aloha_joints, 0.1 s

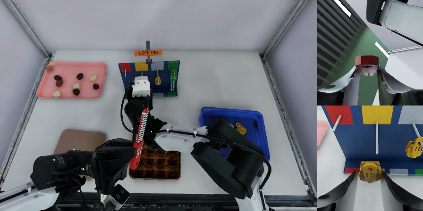R joints 51 122 71 40 45 9, 430 53 134, 99 10 -13, 10 -99 -2, 31. L joints -45 67 18 81 49 107, 132 26 356, -15 -92 35, 63 -36 -69, 26. Camera 27 -23 737, 49 1 -87, 1 -100 0
[-0.794, 1.166, 0.308, 1.408, 0.863, 1.866, 0.29, 0.894, 2.132, 1.237, 0.700, 0.790, 0.163, 0.34]

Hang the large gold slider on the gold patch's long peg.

[-0.794, 1.166, 0.308, 1.408, 0.863, 1.866, 0.00, 0.868, 2.157, 1.265, 0.721, 0.797, 0.130, 0.22]
